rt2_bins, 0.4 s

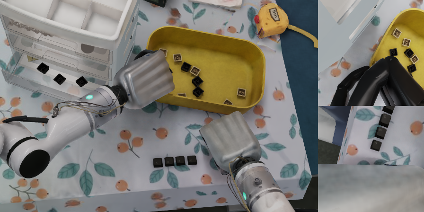R 278 -217 16, -1 14 -99, 94 35 4, 16, tips -10 99 110, -27 115 136, -27 80 81, -39 88 64, -56 85 55. L 426 -86 48, 38 -7 -92, 29 -94 19, 3, tips 1 100 106, 23 108 136, 24 80 83, 37 88 66, 53 88 56. Camera 2 9 866, 41 -13 -90, -7 -99 11

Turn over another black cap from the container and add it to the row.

0 126 135 126 89 118 119 237 128 128 128 128 128 128 128 128 128 128 128 128 128 128 128 128 128 128 128 128 128 255 128 128 128 128 128 128 128 128 128 128 128 128 128 128 128
